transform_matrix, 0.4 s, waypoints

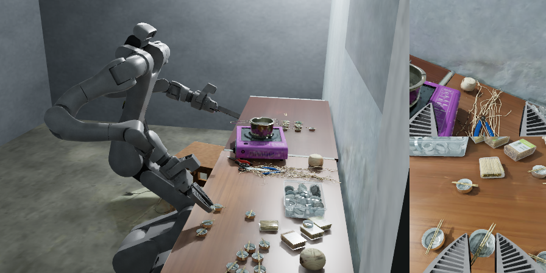R 188 -322 62, 67 7 -74, 10 -99 0, 35. L 220 258 245, 94 0 -34, 12 -94 32, 119. Base. Camera 455 -1729 866, -19 92 -34, 98 20 0
right matrix: 0.740 0.101 0.665 0.188 0.073 -0.995 0.070 -0.322 0.669 -0.003 -0.743 0.062; gripper: 0.035
left matrix: 0.322 0.120 0.939 0.220 0.345 -0.938 0.002 0.258 0.881 0.324 -0.344 0.245; gripper: 0.119
base: 0.000 0.000 0.000

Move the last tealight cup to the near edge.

right matrix: 0.729 0.175 0.662 0.182 0.128 -0.985 0.119 -0.303 0.673 -0.002 -0.740 0.043; gripper: 0.029
left matrix: 0.322 0.120 0.939 0.220 0.345 -0.938 0.002 0.257 0.881 0.324 -0.344 0.245
base: 0.000 0.000 0.001
